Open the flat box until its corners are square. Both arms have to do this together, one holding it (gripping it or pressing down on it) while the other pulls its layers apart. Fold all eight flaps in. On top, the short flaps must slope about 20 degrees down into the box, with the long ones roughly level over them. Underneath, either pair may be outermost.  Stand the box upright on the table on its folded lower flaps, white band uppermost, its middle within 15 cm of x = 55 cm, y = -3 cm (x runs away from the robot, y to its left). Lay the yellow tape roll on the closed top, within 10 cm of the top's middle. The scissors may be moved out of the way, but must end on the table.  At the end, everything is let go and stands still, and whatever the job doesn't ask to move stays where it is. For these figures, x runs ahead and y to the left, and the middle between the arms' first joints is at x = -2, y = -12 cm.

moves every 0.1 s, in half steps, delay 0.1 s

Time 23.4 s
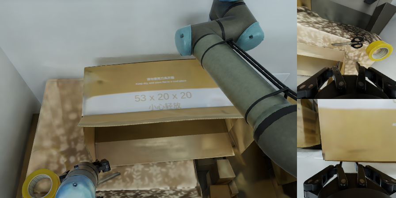C558 R554685407499600508400500492044 L453698310483586548406500467058

hold
hold
hold
R500472508504500501500
R499444515511500502500
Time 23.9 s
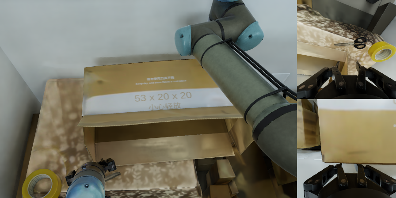C558 R554685407499600507400500492044 L455699310482586548406500466059

R515404511517500502500
R532390503519500502500
R558398478519500502500
R572420458519498502500
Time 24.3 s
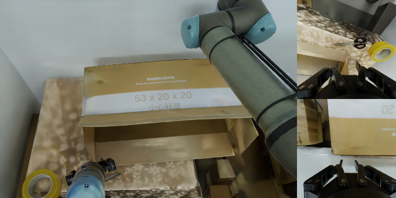C558 R557670408498599516400499492044 L455699310482586549406500466059

R593458424519496502500
R603484407519494502500
R612504393517494502500
R610504393517494502500
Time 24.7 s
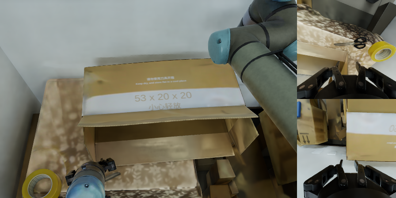C558 R574663394496596527401499489044 L455699310482586549406500466059

R608506392517494502500
R607508390517492502500
R594514387517490502500
R582520386515490501500
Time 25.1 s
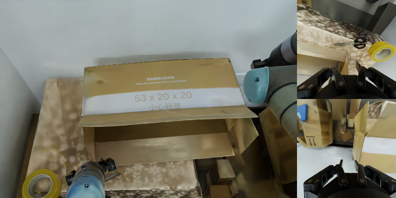C558 R593664375494593537401499485044 L455699310482586549406500466059

R558532381509484502509
R545538380504478501509
R528546376502474501517
R521550374502474500509
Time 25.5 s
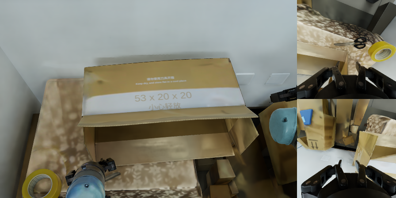C558 R603670353488591541403499474053 L455699310482586549406500466059

R508556379502474500515
R500558387502474500508
R481558414504480501508
R469556438505484503500
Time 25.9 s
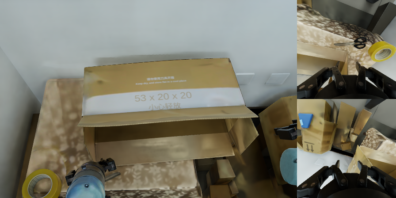C558 R605680332482590540409500459068 L455699310482586549406500466059

R448558465507490504500
R437560476507490504500
R428562484507492504500
R427564487507492502500
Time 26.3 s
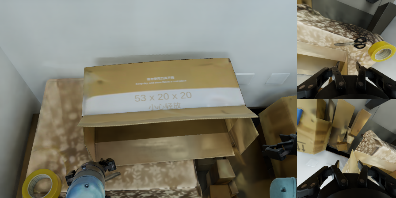C558 R596690325477588542412499453069 L455699310482586549406500466059

R453542493
R479518497
hold
hold
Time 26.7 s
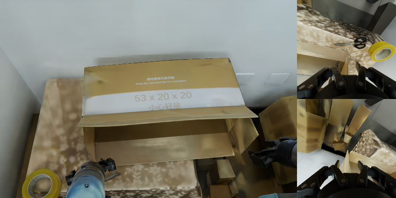C558 R588697324475587543413500450069 L455699310482586549406500466059

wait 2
R498518519503498503495 L497514515502500501500
R494536536507498504495 L495526530507500502500
R491552549510496508490 L491538539509498504495
R491550547512496505495 L489540540509498504495
R494550545510496508489 L489542538509498504492
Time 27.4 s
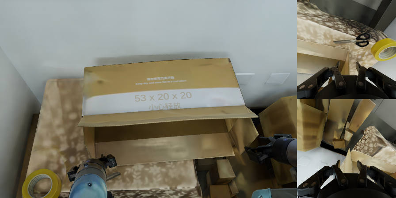C558 R587703330472584547414500449062 L454703316481583552406500466056

R496546544512496505494 L491542539509498504500
R503534530507494504474 L493534532509496502490
R508522517505490503480 L496530528507496502492
R514512507502488501461 L502520516502496501478
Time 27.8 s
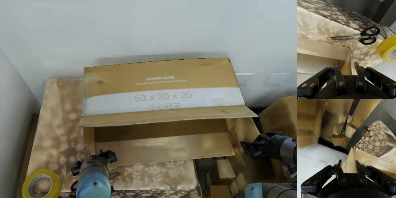C558 R587710337468580551416500446046 L453709322478579557407500464047

R514514505502488501474 L507514511500494502485
R509508502500494500480 L509508504500492500470
R504504501500498502494 L511510503500492500481
R500502500500500500486 L505508503500496500472
